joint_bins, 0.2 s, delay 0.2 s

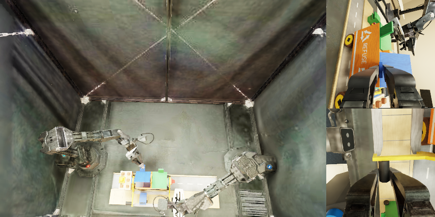R joints 33 19 2 -11 56 38, -237 -50 85, 1 26 -97, 100 0 1, 15. L joints 24 -10 52 -87 61 56, -54 122 172, -67 -65 -36, -47 0 88, 6. Camera -224 7 1240, 44 1 -90, 3 -100 0

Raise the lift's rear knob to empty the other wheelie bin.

128 128 127 128 128 128 0 133 149 130 116 151 136 0
